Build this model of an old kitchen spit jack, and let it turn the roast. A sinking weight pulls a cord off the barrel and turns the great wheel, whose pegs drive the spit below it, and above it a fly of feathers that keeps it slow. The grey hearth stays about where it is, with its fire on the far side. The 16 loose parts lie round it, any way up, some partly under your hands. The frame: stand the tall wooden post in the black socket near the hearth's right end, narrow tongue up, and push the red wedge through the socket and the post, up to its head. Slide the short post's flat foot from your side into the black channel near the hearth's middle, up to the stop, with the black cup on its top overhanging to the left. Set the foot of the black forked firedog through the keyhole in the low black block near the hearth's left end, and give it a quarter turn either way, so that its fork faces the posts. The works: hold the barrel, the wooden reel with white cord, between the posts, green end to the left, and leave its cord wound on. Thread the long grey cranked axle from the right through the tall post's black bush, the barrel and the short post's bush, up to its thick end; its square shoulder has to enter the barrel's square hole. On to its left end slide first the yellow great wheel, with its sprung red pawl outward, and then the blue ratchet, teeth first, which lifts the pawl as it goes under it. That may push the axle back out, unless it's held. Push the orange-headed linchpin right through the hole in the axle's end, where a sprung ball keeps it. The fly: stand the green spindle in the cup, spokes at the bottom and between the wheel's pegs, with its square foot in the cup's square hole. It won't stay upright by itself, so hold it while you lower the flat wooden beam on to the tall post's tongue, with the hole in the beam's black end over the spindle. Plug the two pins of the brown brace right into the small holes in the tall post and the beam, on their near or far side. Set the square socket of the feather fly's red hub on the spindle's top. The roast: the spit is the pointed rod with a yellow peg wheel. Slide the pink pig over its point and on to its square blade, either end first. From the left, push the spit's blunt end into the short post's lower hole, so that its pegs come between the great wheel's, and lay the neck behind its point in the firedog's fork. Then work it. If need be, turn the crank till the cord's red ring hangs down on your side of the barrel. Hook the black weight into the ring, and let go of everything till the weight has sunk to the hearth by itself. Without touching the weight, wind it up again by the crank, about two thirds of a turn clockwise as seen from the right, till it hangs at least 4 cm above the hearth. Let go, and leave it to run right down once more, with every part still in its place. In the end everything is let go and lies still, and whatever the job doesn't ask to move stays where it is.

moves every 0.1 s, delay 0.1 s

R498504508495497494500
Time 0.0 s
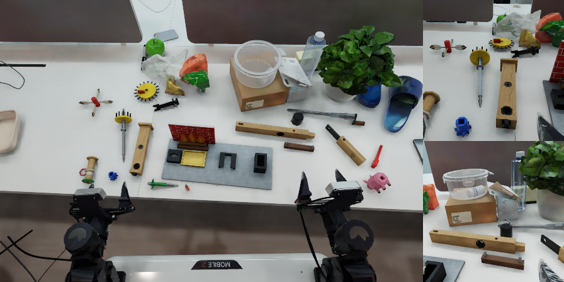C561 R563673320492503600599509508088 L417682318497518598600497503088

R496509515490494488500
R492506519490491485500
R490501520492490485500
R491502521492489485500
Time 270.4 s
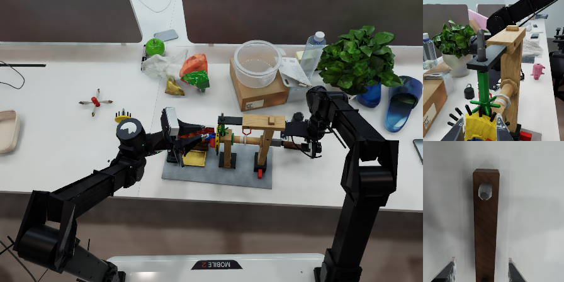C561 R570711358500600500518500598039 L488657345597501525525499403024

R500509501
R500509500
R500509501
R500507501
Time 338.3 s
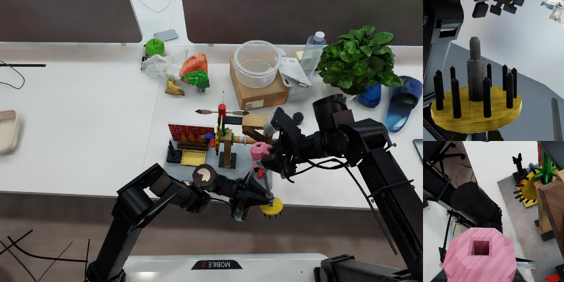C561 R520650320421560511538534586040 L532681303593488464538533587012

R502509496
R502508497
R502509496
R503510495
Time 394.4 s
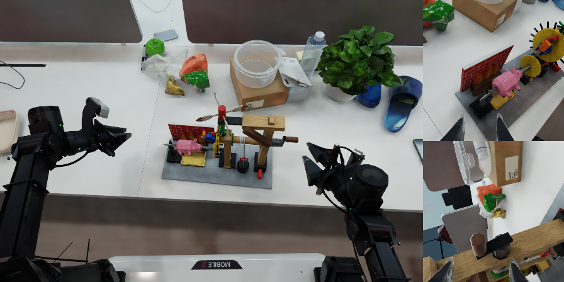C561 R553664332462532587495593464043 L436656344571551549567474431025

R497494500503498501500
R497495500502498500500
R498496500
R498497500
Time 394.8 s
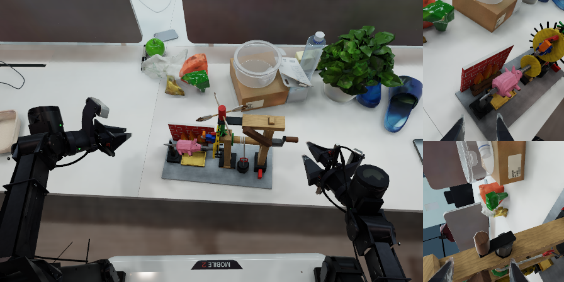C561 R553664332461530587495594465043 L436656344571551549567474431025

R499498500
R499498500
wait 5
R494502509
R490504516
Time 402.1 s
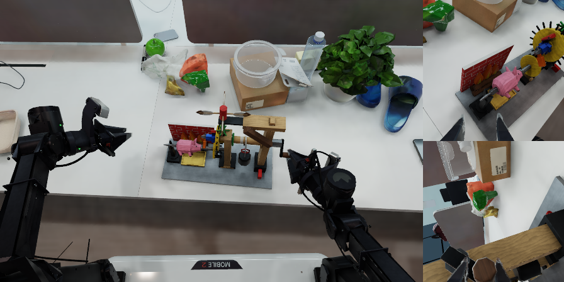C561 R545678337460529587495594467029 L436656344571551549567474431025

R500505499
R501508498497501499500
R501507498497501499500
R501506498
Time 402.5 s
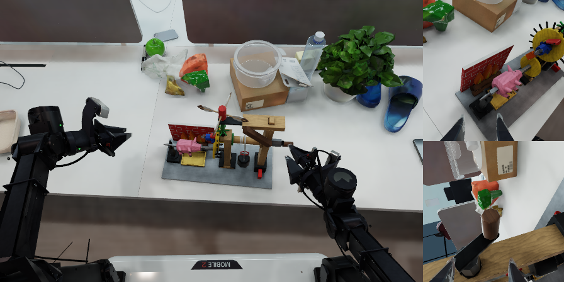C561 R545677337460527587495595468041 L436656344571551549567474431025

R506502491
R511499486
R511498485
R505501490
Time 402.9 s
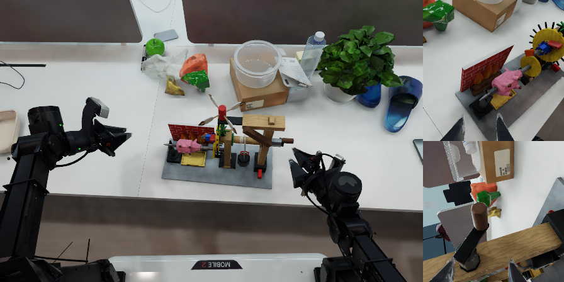C561 R548676334461528588495594467041 L436656344571551549567474431025

R504501491
R505501492
R505500492
R504501492
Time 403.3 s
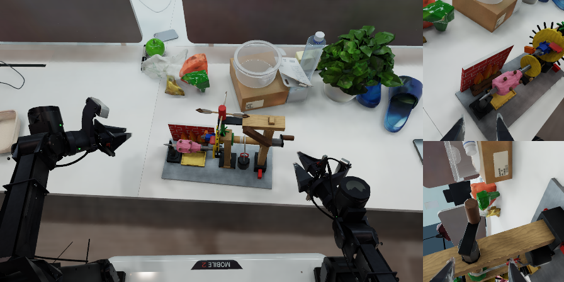C561 R550676331461528587495594467041 L436656344571551549567474431025

R503500493
R503500493
R504500493
R502500495
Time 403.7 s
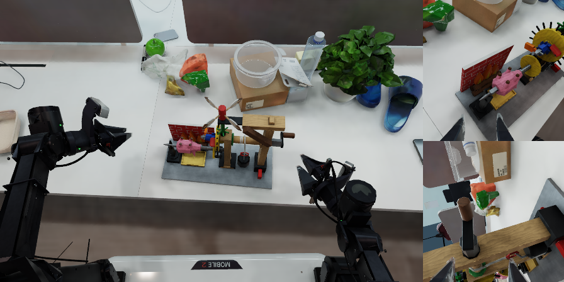C561 R552675328461529587495594467041 L436656344571551549567474431025

R500501498
hold
hold
hold
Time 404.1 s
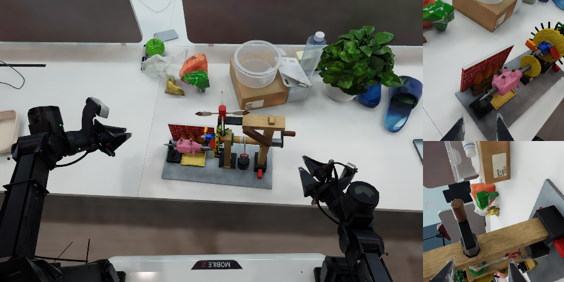C561 R553675328461529587495594467041 L436656344571551549567474431025

hold
hold
hold
hold
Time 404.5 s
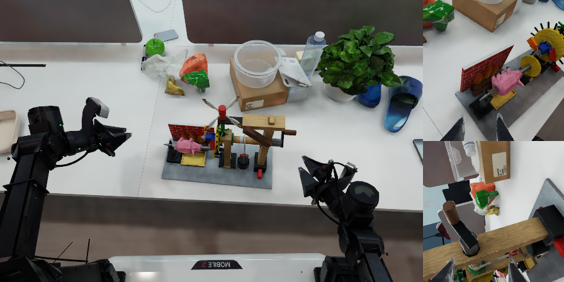C561 R552675328460529587495594467041 L436656344571551549567474431025

hold
hold
hold
hold
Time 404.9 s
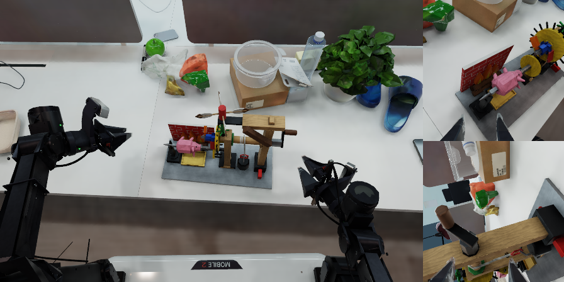C561 R552675328460529587495594467041 L436656344571551549567474431025

hold
hold
hold
hold
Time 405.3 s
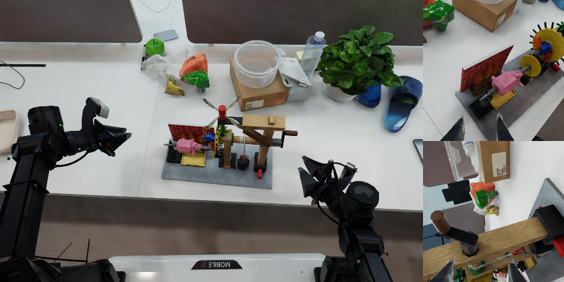C561 R552675328460529587495594467041 L436656344571551549567474431025

hold
hold
hold
hold
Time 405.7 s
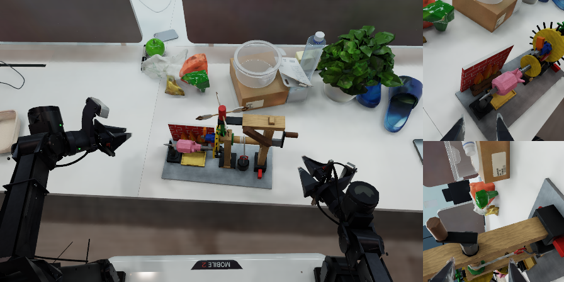C561 R552675328460529587495594467041 L436656344571551549567474431025

hold
hold
hold
hold
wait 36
done
